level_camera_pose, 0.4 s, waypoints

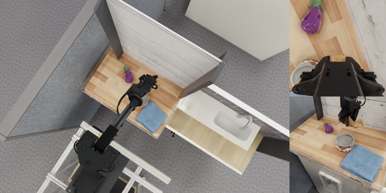R 8 763 136, 3 97 22, 81 -15 56, 27. Camera 828, 0 99 10, 100 0 0
R502691284503597522581485556027

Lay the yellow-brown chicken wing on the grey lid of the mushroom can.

R500691281504598521585485551009
